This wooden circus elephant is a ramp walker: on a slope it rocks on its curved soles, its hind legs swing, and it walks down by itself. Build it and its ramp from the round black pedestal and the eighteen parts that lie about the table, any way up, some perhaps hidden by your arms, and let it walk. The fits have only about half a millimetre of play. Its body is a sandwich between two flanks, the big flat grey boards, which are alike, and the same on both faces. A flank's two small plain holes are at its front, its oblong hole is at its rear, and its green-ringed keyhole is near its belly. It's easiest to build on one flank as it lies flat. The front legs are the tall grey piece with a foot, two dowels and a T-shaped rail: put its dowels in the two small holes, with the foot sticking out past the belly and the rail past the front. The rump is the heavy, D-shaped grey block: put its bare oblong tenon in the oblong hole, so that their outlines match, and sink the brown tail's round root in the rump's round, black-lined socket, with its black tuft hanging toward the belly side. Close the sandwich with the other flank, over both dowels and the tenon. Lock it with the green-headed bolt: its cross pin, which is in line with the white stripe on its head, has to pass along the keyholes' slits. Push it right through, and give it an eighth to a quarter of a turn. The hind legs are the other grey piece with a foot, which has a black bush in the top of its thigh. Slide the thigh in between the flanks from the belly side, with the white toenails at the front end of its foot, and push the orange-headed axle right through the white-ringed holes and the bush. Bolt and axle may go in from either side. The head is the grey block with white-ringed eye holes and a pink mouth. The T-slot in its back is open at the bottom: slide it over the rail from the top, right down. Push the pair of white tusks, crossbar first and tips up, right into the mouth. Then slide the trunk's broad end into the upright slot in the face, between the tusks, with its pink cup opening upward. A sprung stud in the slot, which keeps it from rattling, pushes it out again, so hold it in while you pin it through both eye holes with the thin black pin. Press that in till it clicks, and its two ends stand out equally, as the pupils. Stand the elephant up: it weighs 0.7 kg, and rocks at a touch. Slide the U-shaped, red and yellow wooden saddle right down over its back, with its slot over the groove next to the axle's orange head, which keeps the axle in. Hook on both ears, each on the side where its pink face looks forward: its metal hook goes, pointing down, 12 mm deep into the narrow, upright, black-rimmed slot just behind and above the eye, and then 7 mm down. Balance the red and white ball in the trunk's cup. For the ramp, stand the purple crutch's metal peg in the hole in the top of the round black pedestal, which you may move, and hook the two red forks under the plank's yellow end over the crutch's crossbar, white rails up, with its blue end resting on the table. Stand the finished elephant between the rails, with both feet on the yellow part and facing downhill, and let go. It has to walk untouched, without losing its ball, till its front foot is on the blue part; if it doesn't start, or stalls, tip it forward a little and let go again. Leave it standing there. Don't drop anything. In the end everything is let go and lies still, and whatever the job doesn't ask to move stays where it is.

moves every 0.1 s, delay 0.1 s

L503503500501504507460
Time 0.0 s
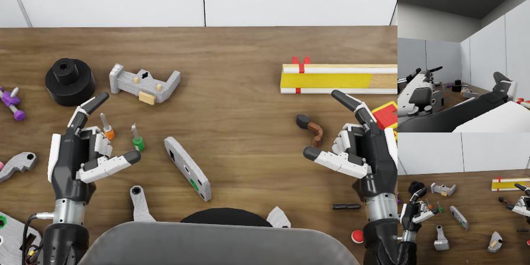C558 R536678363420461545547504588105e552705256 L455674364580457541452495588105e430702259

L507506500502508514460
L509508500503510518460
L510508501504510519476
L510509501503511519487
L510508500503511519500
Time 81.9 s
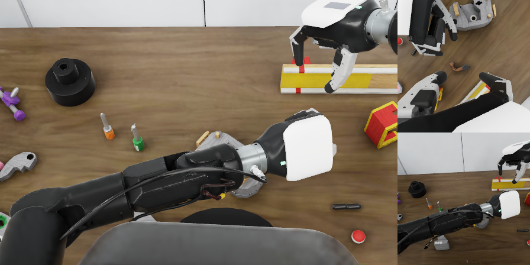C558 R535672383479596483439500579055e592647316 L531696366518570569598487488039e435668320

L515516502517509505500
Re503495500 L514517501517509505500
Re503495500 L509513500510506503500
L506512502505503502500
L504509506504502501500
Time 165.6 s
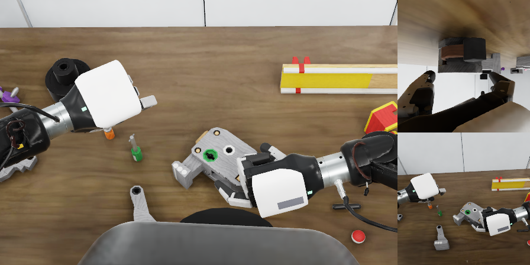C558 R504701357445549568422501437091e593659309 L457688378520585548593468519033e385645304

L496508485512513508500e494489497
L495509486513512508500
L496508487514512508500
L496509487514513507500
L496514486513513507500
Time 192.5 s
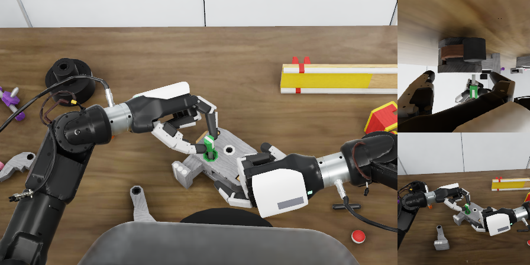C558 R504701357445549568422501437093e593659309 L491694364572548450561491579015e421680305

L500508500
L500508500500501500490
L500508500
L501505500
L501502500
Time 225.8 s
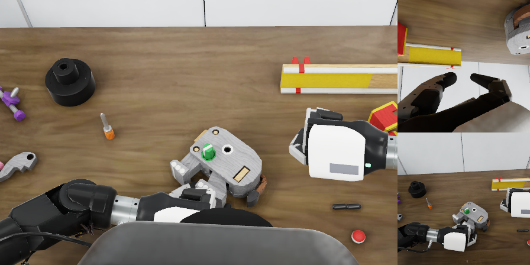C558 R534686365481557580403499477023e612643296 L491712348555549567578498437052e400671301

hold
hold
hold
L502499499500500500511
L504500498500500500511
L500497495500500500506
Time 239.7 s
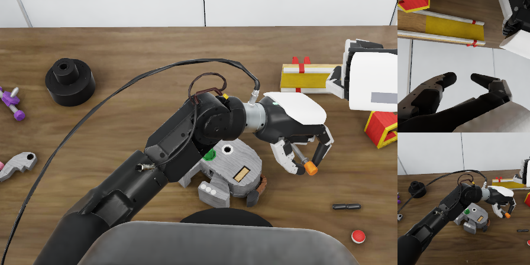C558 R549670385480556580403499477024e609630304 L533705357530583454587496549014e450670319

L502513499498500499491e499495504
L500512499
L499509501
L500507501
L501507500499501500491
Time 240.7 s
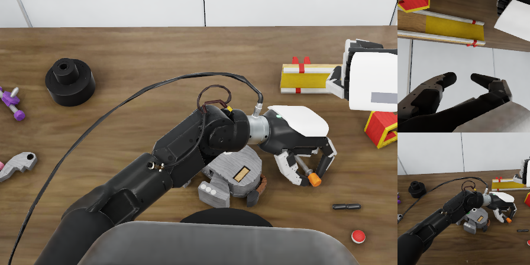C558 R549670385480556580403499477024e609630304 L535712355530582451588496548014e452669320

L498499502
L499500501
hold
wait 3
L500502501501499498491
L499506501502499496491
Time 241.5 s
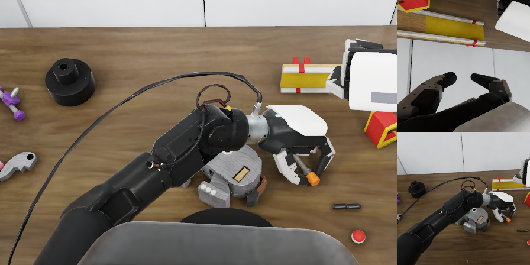C558 R549670385480556580403499477024e609630304 L535712356531582452587495549014e451669320

L499506500502500497491
L497509498502500498491
L497510500503499498491
L498508499e494499501
L498505498e495496503
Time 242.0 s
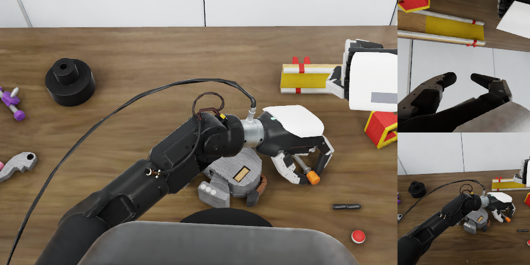C558 R549670385480556580403499477024e609630304 L535714357537581455586489550014e450671319

L497505498
L498504499
L498503500
L498503500
L499502499
L499502499
L499502500
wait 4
L499501500500500500527
L499501500500500500527
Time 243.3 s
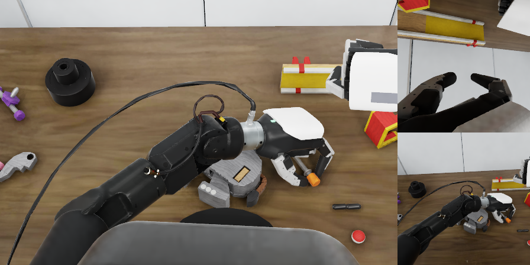C558 R549670385480556580403499477024e609630304 L535714356537582456586488550014e449670320

L499501500500500500515
L498504498499501501505
L498504498
L498504498
L498503498
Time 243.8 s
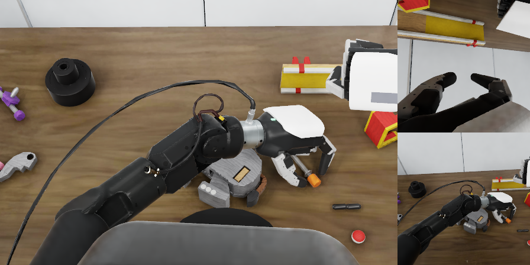C558 R549670385480556580403499477024e609630304 L536713357538581456586487550027e449669320

L493492504
L488480511
L491482511
L499484509
L506487504501500496500
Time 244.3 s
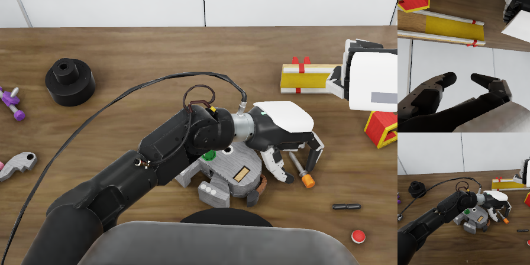C558 R549670385480556580403499477024e609630304 L530713359534583455586492550027e447668321

L508488501501500496500
L508488501501500496500
L508488501501500497500
L505491502
L504494501
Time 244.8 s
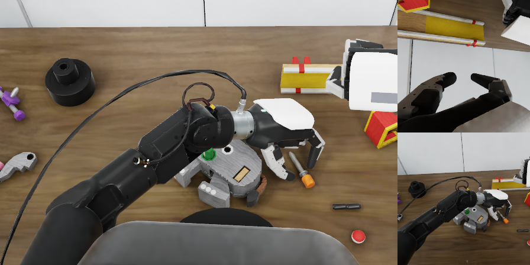C558 R549670385480556580403499477024e609630304 L531710359535582455586491550027e447667321

L502497500
L502498500
hold
hold
hold
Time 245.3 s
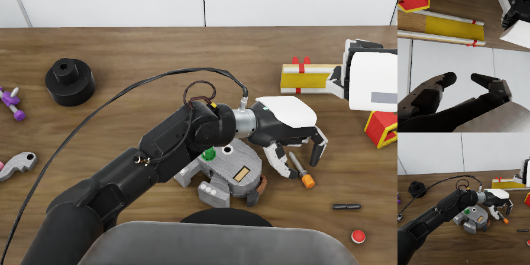C558 R549670385480556580403499477024e609630304 L532710359536582455586490550027e446667322

hold
R497510490500499500513 L492488506500498499500
R494520480499497500513 L485476511500497499500
R492528473497497499509 L478470514500496499500
R495524480497498499500 L482479511500497500500
R495522480498498499500 L480482512500496500500
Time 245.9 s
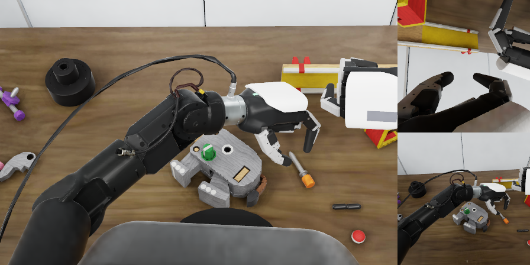C558 R547676379478557579403498474033e611632302 L528701363540581456584488554027e442665323

R494523478498498499500 L476482513500495501500
R492528473497497499500 L471478516500494500500
R495522480497497499500 L477485513500496501500
R495521480497498499500 L476487512500496501500e480489503
R493523478498498499500 L472486513500495501500
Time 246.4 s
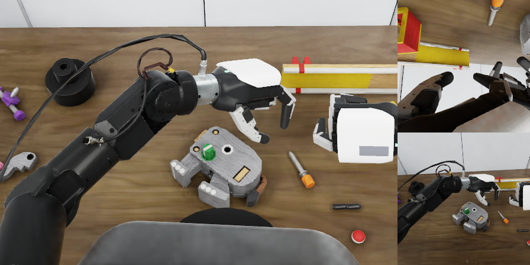C558 R543686369475560576405499470033e612637299 L518692369544580458579488560028e433661324

R491528473497497499500 L466485516501494501500
R494523479497498499500 L474490512501495501500
R494521480497498499500 L473492510500495501500
R493523478498497499500 L469491509499494501500
R491527473497496499500 L463491512499493501500
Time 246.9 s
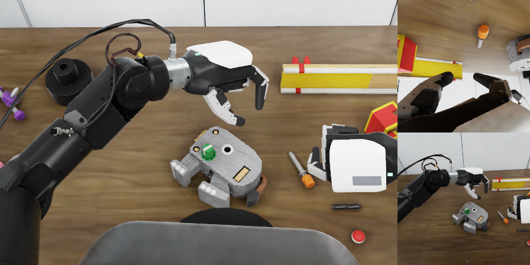C558 R540696360473562574406500466033e613641297 L506686375547580463574487567028e424657324

R493522479497498500500 L470495510500495501500
R493520487498499500500 L470497508500495501500
R491522492499499500500 L466498508499494501500
R490525493498498499500 L460497509499492502500
R493520495 L469499507500494502500
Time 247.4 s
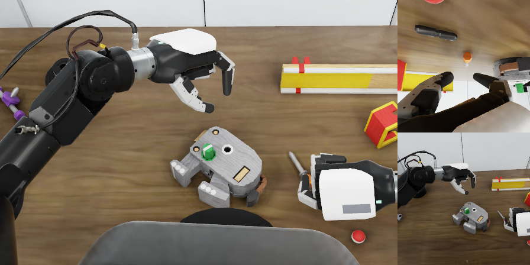C558 R536704353471564571407499463033e612645296 L493682380550580468567488573028e416655323

R497510497e497510498 L469501505500495501500
R499504499e500507496 L466502504500494501500
L462503505500493501500
L469503504499495501500
L475505502499496501500
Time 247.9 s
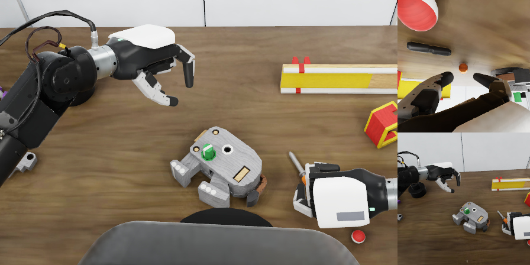C558 R535708352471565570407499462033e610649296 L478682384552581473559489580028e408654319

L478507501500496501500
L480508499500496501500
L482508500500497501500
L486506500
L488505500500498501500
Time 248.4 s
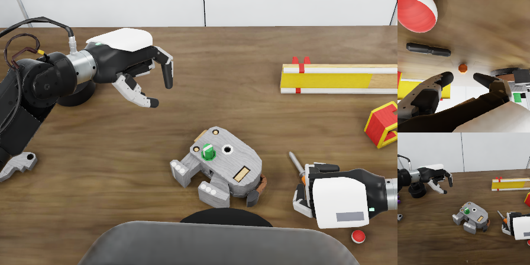C558 R535709352471566570407499462033e610649296 L470684385553581475555489583028e403655316

L489505500
L489505500
L489505500500498501500
L489504501
L492504500
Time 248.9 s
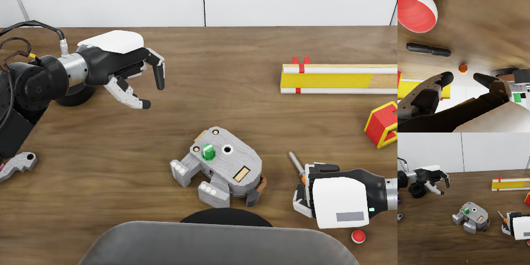C558 R535709352471566570407499462033e610649296 L466686385554581477553489584028e402655315

L495503500
L497502499
L497502500
L497502500
L497502499
L498501499
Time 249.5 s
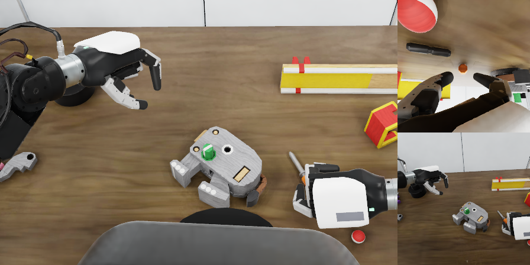C558 R535709352471566570407499462033e610649296 L465686385554581477552490585028e401655314

L498501500
hold
hold
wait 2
R499503503
R497506506
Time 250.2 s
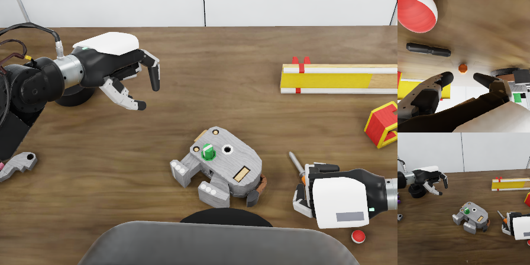C558 R535709353471566570407500462033e610650296 L465686385553581477552490584028e401655314

R496507507
R496506506500500501500
R498504504
R498504504
R497503505
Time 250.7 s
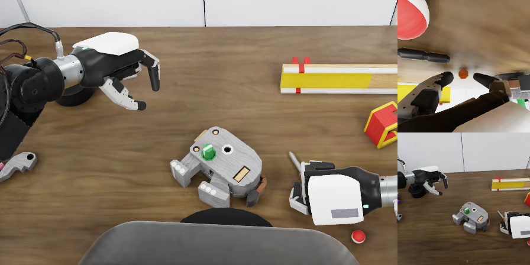C558 R534712355472566569407499463033e607652298 L465686385553581477552490585028e401655314

R497504506500500501500
R497502504
R499502502499501501485
R500502500499501500485
R500502500500500500484
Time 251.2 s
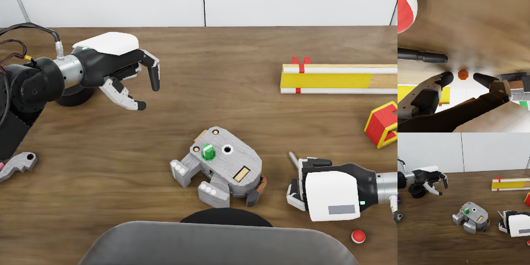C558 R533713357471566570407498463025e606653299 L465686385553581477552490585028e401655314

R500500499500500500491
hold
hold
hold
hold
R500501500500500500489
